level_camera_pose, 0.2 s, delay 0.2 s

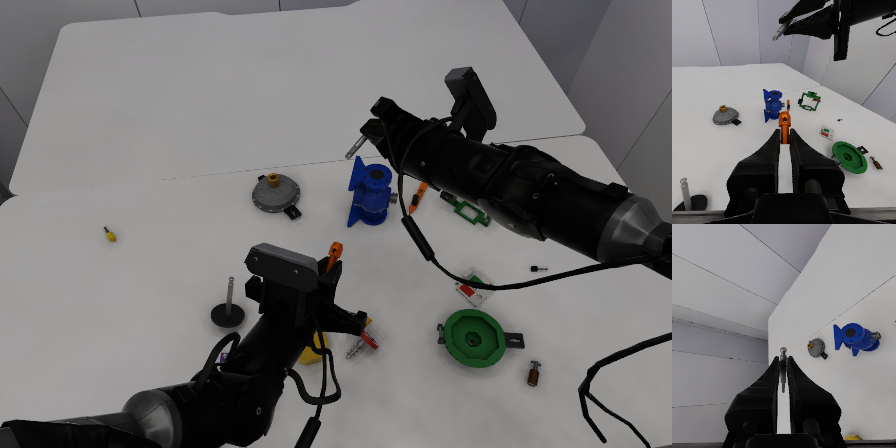R 49 394 442, -54 35 77, 55 84 0, 7. L -8 504 310, 40 33 85, 91 -10 -39, 9. Camera 688, 0 80 60, 100 0 0
R512599360446535577555584500007 L498626327540533585591490461009

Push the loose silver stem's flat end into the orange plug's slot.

R509608358424519562545585529000 L498627326543535583590483461000
